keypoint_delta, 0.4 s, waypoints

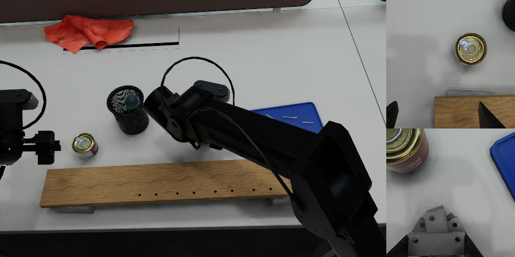R -15 657 398, 18 87 47, 94 -1 -34, 46. L -352 549 307, 1 88 48, 100 -1 -2, 66. Camera 691, -6 85 53, 100 7 0

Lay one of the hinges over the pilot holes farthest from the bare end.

R500476499505500497494500501 L500500499504500501495500501
